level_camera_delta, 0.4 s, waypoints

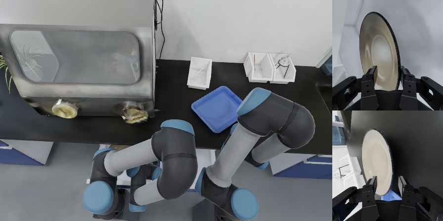R 549 977 550, 62 57 54, -44 82 -37, 40. L -184 1188 366, -59 66 47, 51 75 -41, 40. Camera 1069, 2 85 53, 100 -2 0

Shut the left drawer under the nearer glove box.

R532542525506500492501 L513490489493500490499
